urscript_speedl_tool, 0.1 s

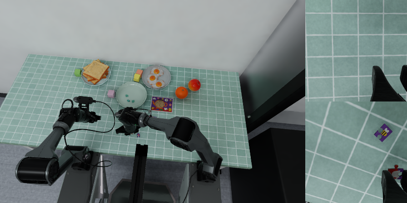R -93 943 312, 0 100 0, 95 0 30, 18. L -304 898 376, 3 94 33, 99 0 -10, 27. Camera 979, 2 89 46, 100 -2 0

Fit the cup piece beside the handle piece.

speedl(in_tool([0.003, 0.001, 0.002, 0.00, 0.00, 0.00]), a=5) # right
rq_move(214) # right
speedl(in_tool([0.000, 0.000, 0.000, 0.00, 0.00, 0.00]), a=5) # left
rq_move(183) # left
